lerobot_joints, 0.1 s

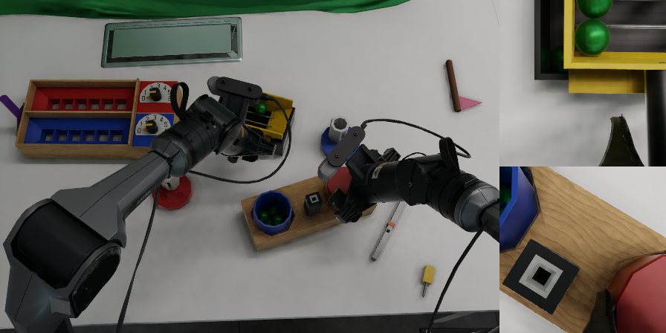R joints 22 86 -42 20 27 -38, 276 -132 74, 30 31 -90, 73 -68 1, 64. L joints -34 111 -79 8 44 -21, 368 48 75, 31 -12 -94, -35 -94 1, 43. Camera -13 15 858, 39 2 -92, -4 -100 -4
{"right_j1.pos": 21.5, "right_j2.pos": 86.2, "right_j3.pos": -42.3, "right_j4.pos": 20.0, "right_j5.pos": 26.7, "right_j6.pos": -38.4, "right_grip.pos": 64, "left_j1.pos": -34.4, "left_j2.pos": 110.8, "left_j3.pos": -79.4, "left_j4.pos": 7.5, "left_j5.pos": 43.6, "left_j6.pos": -21.2, "left_grip.pos": 43}

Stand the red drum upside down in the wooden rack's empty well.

{"right_j1.pos": 21.4, "right_j2.pos": 87.0, "right_j3.pos": -42.4, "right_j4.pos": 20.4, "right_j5.pos": 26.7, "right_j6.pos": -38.1, "right_grip.pos": 52, "left_j1.pos": -34.4, "left_j2.pos": 110.8, "left_j3.pos": -79.4, "left_j4.pos": 7.5, "left_j5.pos": 43.6, "left_j6.pos": -21.2, "left_grip.pos": 42}
